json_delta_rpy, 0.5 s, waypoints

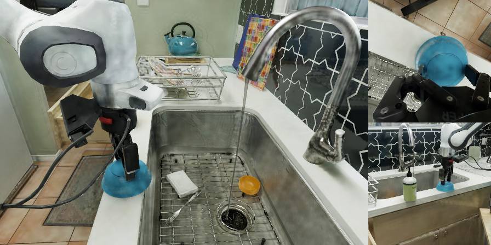R 396 -139 39, 0 0 -100, 42 91 0, 80. Camera 136 -486 394, 72 50 -48, 59 -81 3

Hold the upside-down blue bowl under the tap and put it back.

{"arm": {"position": {"x": -0.1, "y": -0.7, "z": 0.1}, "rotation": {"roll": 0.1, "pitch": 0.2, "yaw": -0.1}, "grip": 0.29}}
